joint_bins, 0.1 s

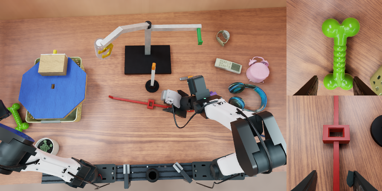R joints 17 96 37 -6 -39 -52, 270 -63 37, 14 69 -71, 98 -21 -1, 40. L joints 58 115 92 -59 5 26, 231 596 93, 14 8 -99, 52 -85 1, 39. Camera 33 31 895, 32 0 -95, -2 -100 -1

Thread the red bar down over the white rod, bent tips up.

128 130 127 131 128 128 109 128 128 128 128 128 128 109
